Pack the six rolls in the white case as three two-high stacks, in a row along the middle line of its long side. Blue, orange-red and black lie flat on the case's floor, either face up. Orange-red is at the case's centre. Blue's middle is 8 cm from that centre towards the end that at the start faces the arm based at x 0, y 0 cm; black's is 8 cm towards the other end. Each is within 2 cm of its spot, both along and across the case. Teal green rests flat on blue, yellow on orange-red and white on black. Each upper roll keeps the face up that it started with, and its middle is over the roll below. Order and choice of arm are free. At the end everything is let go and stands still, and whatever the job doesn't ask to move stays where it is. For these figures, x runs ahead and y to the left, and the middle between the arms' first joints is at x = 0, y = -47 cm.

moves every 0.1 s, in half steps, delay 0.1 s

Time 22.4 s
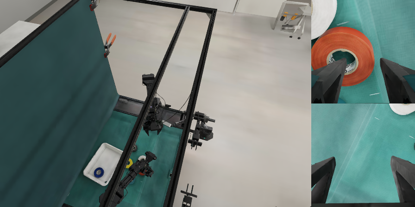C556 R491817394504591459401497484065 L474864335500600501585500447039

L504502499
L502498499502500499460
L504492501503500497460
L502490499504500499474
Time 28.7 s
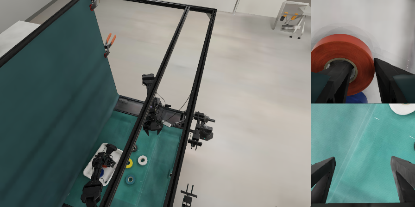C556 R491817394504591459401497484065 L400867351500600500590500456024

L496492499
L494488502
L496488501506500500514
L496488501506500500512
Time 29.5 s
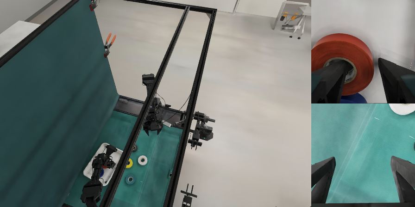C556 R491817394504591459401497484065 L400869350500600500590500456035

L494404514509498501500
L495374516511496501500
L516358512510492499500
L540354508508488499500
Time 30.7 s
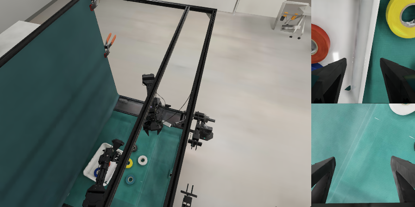C556 R491817394504591459401497484065 L421844350500600499595500469039

L567474506508496499500
L568480508506494500500
L576480509506492498500
L568482508506496498500
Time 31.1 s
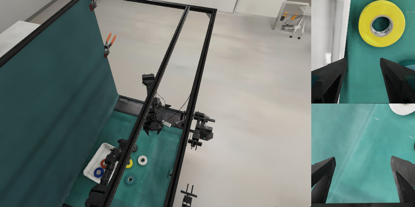C556 R491817394504591459401497484065 L433843351500600500596500473039

L552494506506498498500
L540500508506496498500
L536504507506496498500
L528496508506498498500
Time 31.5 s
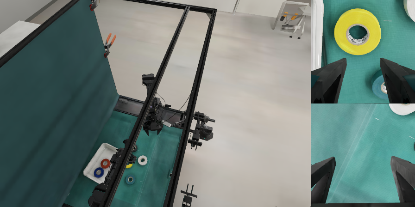C556 R491817394504591459401497484065 L442846351500600500597500475039

L517498507506500498500
L508500506
L504502505
L503502501
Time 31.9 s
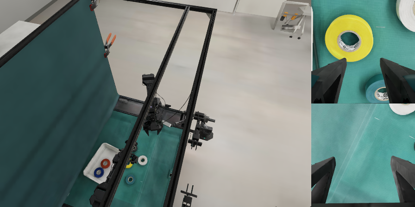C556 R491817394504591459401497484065 L445848351501600501597500474039

L503504501
L503504501
L501502502
L502496499
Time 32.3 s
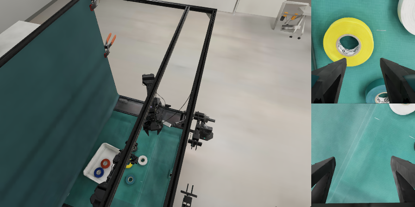C556 R491817394504591459401497484065 L445851351501600501597500474039

L503488501
L503488501
L502488499
L503486501
L503486501
L504486501
L501486502
L503484501
L501486502
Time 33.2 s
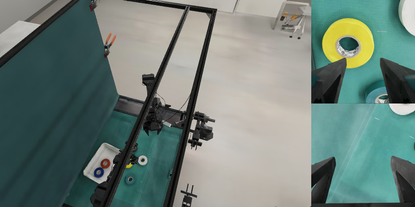C556 R491817394504591459401497484065 L445852351501600501597500475039

L501488502
L501486502
L502486499
L503486501
L500488500
L503484501
L500488500
L501486502
L500488500
L503488501
L501486502
L501488502
L500490500
L500492500
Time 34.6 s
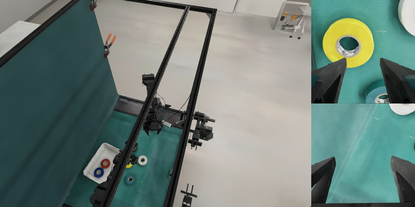C556 R491817394504591459401497484065 L445852351501600502597500475039

L503492501
L501490502
L500492500
L501490502
L503490501
L500492500
L500492500
L500490500
L500492500
L503490501
L500494500
L498494501
L498496501
L500496500
L500494500
L502494499
L501520497
L503542495498498501500
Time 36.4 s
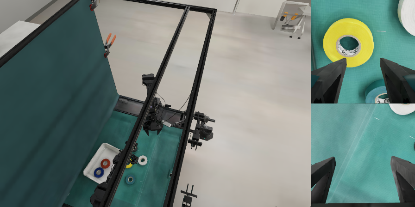C556 R491817394504591459401497484065 L445851351501600503597500475039

L503560495
L503574495
L503566495
L501552496
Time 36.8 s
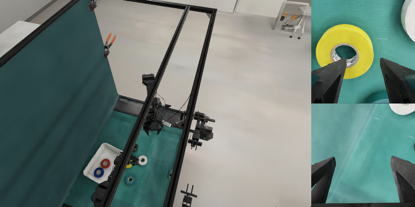C556 R491817394504591459401497484065 L446859351501600503597500475039

L500536494
L499528496
L501520496496500501460
L499518496497500503460
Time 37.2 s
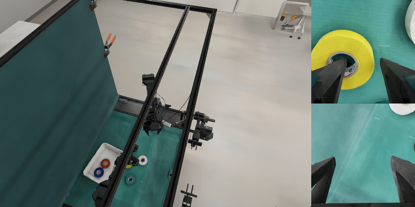C556 R491817394504591459401497484065 L446864351501600503597500475026

L502514493496502501474
L500516494496502501477
L502492499498502501477
L503474501500500500477
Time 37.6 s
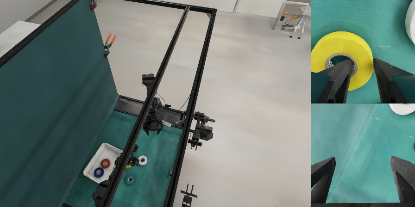C556 R491817394504591459401497484065 L446864351501600503597500476023

L501438504500502500490
L501404508504506501490
L471388507504510501490
L442388504502512499490
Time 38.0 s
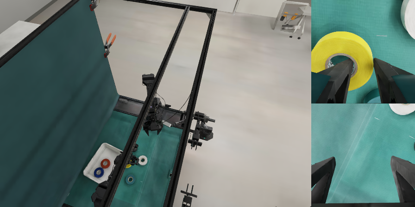C556 R491817394504591459401497484065 L445855351500600501597500474023

L419422503502510499490
L406454502500506500490
L405474505500506500490
L437486499
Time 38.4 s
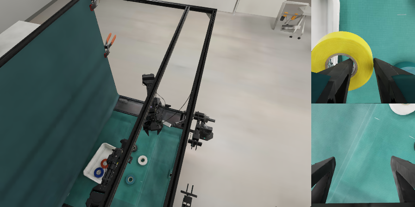C556 R491817394504591459401497484065 L433843351500600502594500467023

L439492498500506500490
L434494496500510500490
L415494496500508500490
L432496498
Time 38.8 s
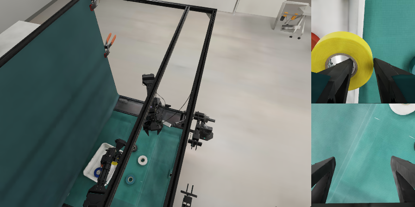C556 R491817394504591459401497484065 L422842351500600501593500462023

L432500496500502500490
L430502497500508500490
L424502497500508500490
L437500499
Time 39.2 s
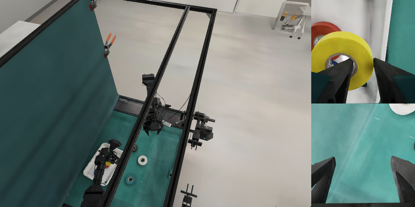C556 R491817394504591459401497484065 L411843350500600500591500459023

L449514497500502500490
L460522500
L462526499500504500490
L470526497
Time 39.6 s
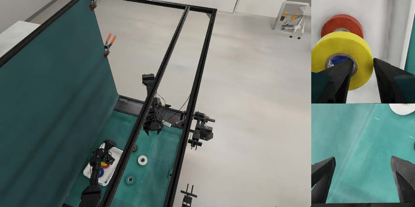C556 R491817394504591459401497484065 L402844351500600502590501457023

L480530496
L489532499
L497530497
L497530499
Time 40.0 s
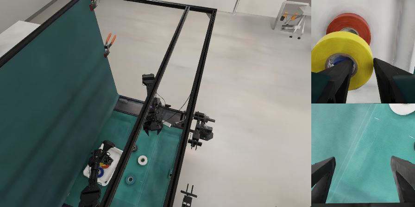C556 R491817394504591459401497484065 L400847351500600502590501457023

L497530499
L499532496
L497526497
L497520497
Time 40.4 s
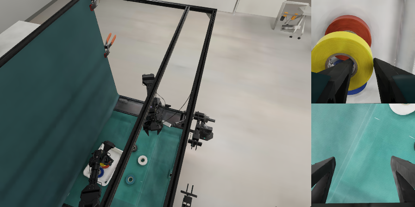C556 R491817394504591459401497484065 L400850351500600502590501457023

L497516497
L497510499
L495512497
L497510497
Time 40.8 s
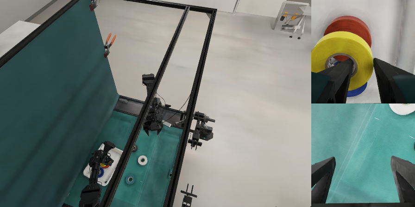C556 R491817394504591459401497484065 L400851351500600502590501457023

L497508499
L497508499
L497508497
L497504499
L497506497
L497506499
L497508497
L497506499
L497504497
L495504497
L497520497
L497536497
L496544495
L499548496
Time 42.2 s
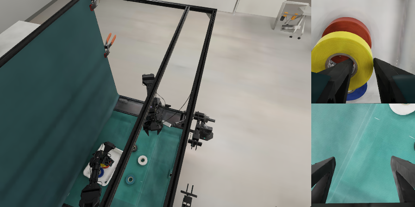C556 R491817394504591459401497484065 L400854350500600502590501457023

L497542497
L497536499
L497530497
L495522497
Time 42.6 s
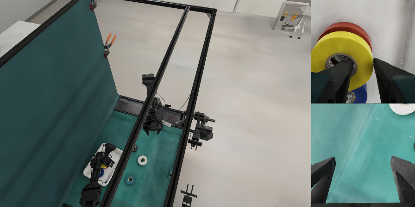C556 R491817394504591459401497484065 L400860350500600502590501457023

L499514498
L497510497
L497508497497500499514
L497508497497502499513
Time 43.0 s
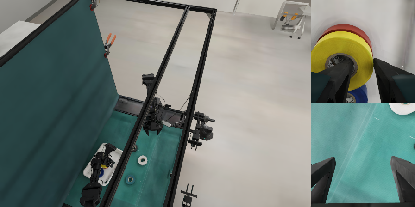C556 R491817394504591459401497484065 L400862350500600502590501457024

L497508497497500499512
L497508497
L496486501500500500500
L494466506503500501500
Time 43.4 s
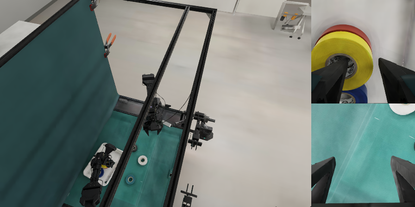C556 R491817394504591459401497484065 L400862350500600501590500456036

L500430506
L502398506
L527406492
L548430474503500501500
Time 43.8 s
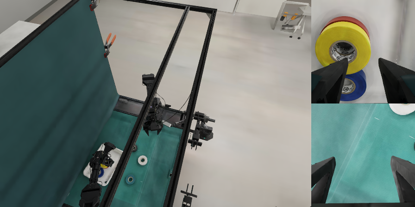C556 R491817394504591459401497484065 L400852349500600501590500456036

L567450466
L550472474
L550486467497500499500
L552496460
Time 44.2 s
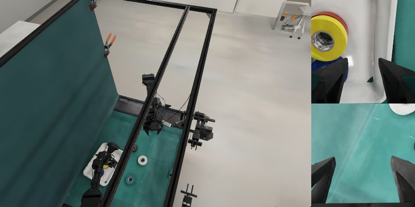C556 R491817394504591459401497484065 L409845345500600502590501456036

L568494455
L557494469
L555498468
L557502463498498501500
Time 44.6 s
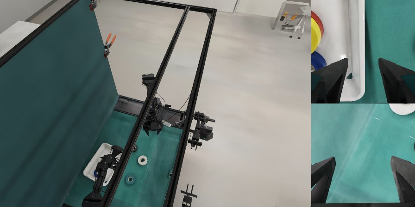C556 R491817394504591459401497484065 L418844339500600501590500456036

L570498457
L555498468
L553500469
L557502463
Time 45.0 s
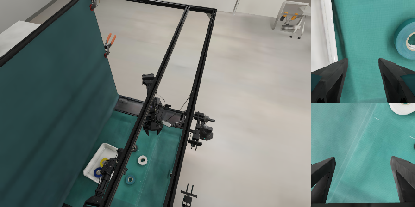C556 R491817394504591459401497484065 L429844333500600501590500457036

L570502457
L552502467
L552502467
L556506463
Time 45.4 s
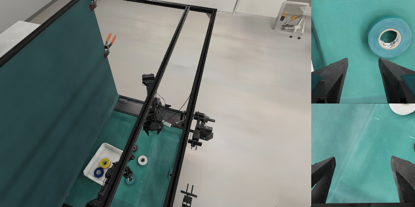C556 R491817394504591459401497484065 L439844327500600501590500457036

L566508458
L553508469
L538520473
L529524480
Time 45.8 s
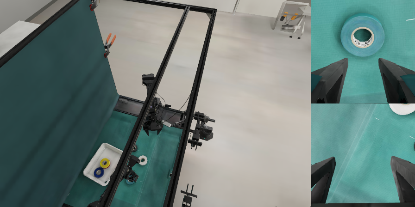C556 R491817394504591459401497484065 L448844321501600501590500457036

L530526482
L522524485
L512526490
L503532495
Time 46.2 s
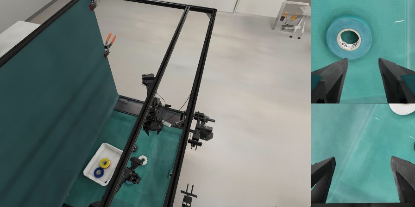C556 R491817394504591459401497484065 L453847318501600502590500457036

L499532498
L499530498
L499528496
L499528496
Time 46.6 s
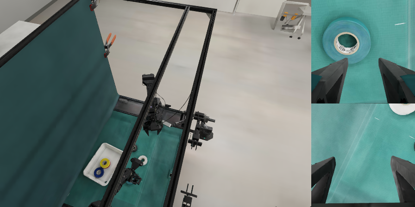C556 R491817394504591459401497484065 L453850318501600502590500457036

L496528495495500504500
L499520496
L499518496
L499512498
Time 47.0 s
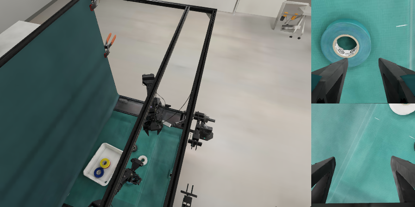C556 R491817394504591459401497484065 L453852318501600502590500457036

L499512496
L499510496
L499512496
L499510496
L499510496
L497510499
L499510496
L499510496
L499512496
L499512496
L499512496
L497510499
L499506498
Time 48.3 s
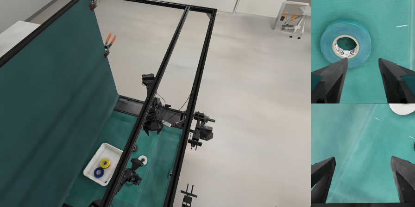C556 R491817394504591459401497484065 L453853318501600501590500457036

L499506496
L499506498
L499508496
L499506496
L499506498
L499506496
L499506496
L497506499
L499508496
L499506496
L497526499
L499546496
L501558497
L499564496
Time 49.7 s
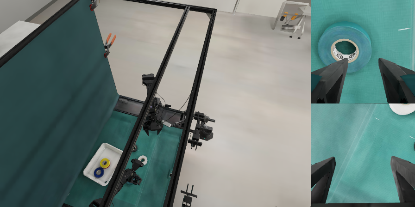C556 R491817394504591459401497484065 L453857318501600501590500457036

L499554496
L497542497
L499528496
L499520496
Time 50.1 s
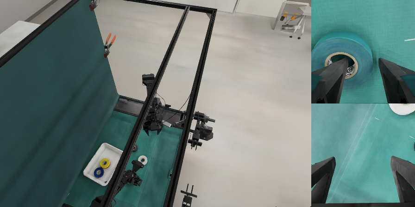C556 R491817394504591459401497484065 L453865319501600501590500457036

L498516494497500503464
L497510497499500503464
L498510494499500503477
L499508496498502501478
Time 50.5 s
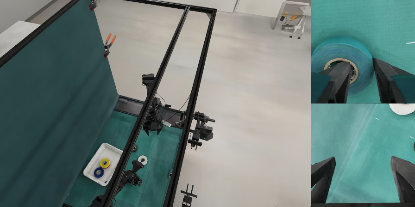C556 R491817394504591459401497484065 L453866319500600501590500457023

L500488500500502500478
L501470504
L503434503
L504406507
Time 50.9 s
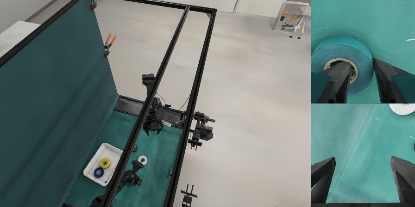C556 R491817394504591459401497484065 L453864318500600500590500457023

L480392510
L453394511
L428422517
L419450522
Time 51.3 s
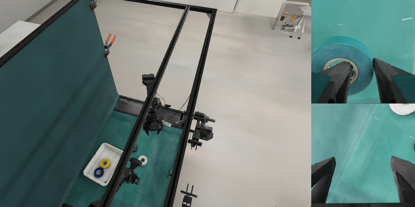C556 R491817394504591459401497484065 L448848319500600500590500456023

L418472520
L418482518
L416490518498500501490
L415494516
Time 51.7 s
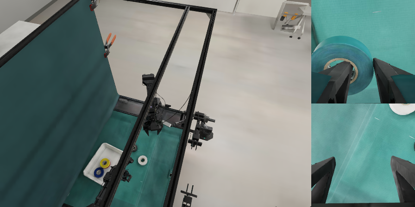C556 R491817394504591459401497484065 L434844322500600501590500456022

L415496516
L416496518
L416496520
L415496523
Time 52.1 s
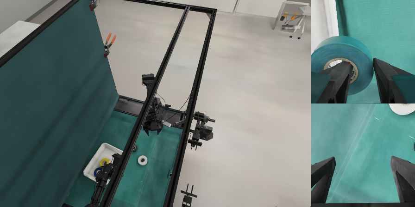C556 R491817394504591459401497484065 L420843324500600499590500456022

L416498525
L415498523
L415500523
L415502523
